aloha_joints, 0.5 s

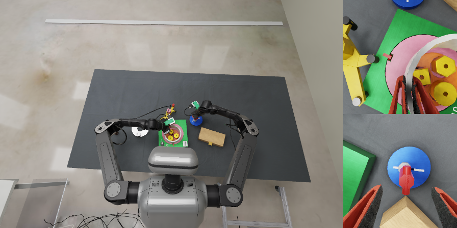R joints 33 148 -81 -15 -79 40, 502 -171 132, 16 8 -98, 50 -87 1, 60. L joints -26 152 -58 33 65 -34, 409 37 131, 23 -44 -87, -89 -46 -1, 7. Camera 78 5 1225, 37 1 -93, 3 -100 0
[-0.450, 2.648, -1.015, 0.574, 1.128, -0.585, 0.08, 0.567, 2.586, -1.415, -0.269, -1.382, 0.690, 0.61]

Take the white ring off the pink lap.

[-0.458, 2.645, -1.011, 0.565, 1.129, -0.591, 0.00, 0.567, 2.586, -1.415, -0.269, -1.382, 0.690, 0.61]
